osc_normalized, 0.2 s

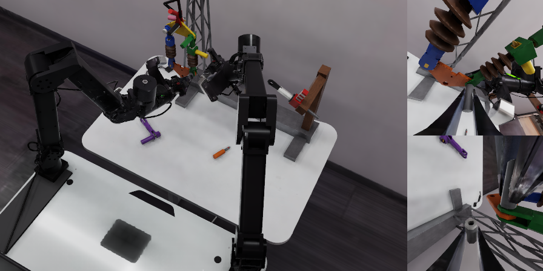R 464 55 169, 7 78 -62, 5 62 78, 18. L 390 82 206, 96 -24 -17, -5 -70 71, 15. Camera -399 -397 1233, 51 27 -82, 48 -88 0

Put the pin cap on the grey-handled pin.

[0.061, 0.056, 0.123, 0.133, -0.006, 0.026, 1.00, 0.000, 0.000, 0.000, 0.000, 0.000, 0.000, 1.00]
